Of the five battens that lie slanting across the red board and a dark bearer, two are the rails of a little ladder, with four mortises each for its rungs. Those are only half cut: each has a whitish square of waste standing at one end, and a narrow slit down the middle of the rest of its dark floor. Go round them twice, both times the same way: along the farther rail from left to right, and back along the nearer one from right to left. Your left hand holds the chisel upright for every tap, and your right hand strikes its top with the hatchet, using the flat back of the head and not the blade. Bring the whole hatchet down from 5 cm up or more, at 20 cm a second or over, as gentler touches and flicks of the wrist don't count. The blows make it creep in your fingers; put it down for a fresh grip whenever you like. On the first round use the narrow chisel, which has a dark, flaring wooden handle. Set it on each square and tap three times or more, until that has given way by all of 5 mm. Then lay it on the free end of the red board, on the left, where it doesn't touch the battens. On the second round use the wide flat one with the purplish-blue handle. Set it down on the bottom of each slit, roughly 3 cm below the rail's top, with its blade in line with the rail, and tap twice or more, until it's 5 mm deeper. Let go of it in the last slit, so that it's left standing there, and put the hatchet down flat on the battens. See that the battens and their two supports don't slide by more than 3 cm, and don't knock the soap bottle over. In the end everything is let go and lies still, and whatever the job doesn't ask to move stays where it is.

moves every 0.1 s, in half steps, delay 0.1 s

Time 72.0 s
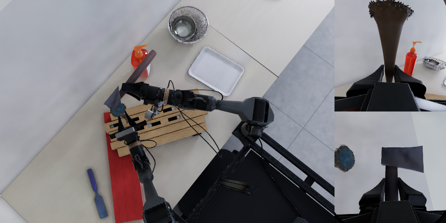C579 R461722314402488516512401500033 L452774302460505591592503540026

R473712503493500454490
R478678503495500460490
R488612503497500473490
R497550502503500486490 L502494499
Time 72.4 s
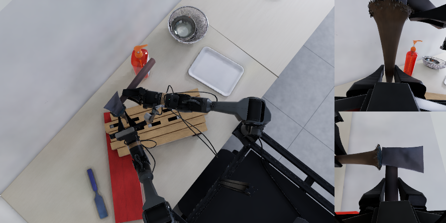C579 R459742314401502516499400506033 L452775302460507591591502540026

R497548499506500484490 L502494499
R497548499506500484490 L500494500
R497548499506500484490 L499494498
R498548501504500485490 L499496498
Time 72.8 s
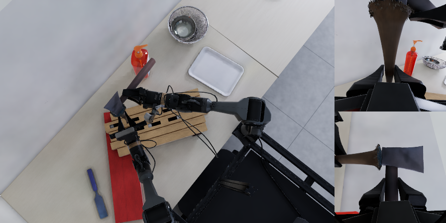C579 R459742314401501516500400505033 L452775302460507591591502540026

R498546501502500484490 L499496498
R498544501500500486490 L502496499
R497542499501500487490 L502496499
R497540499501500487490 L500496500
